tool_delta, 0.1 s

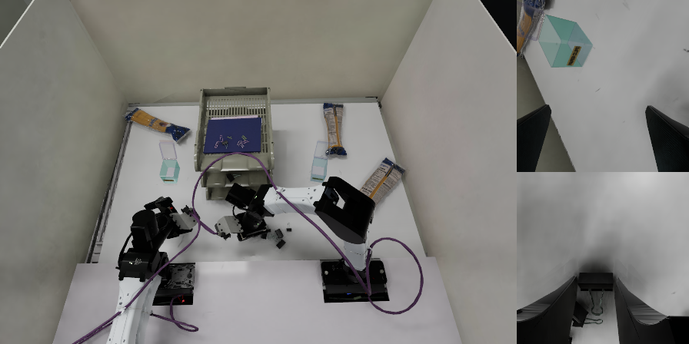R -30 951 313, -32 93 -17, -42 2 91, 33. L -307 879 371, 20 46 86, 43 75 -50, 85. Camera 968, -1 86 50, 100 1 0

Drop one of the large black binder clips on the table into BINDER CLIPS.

R499502503499501500467
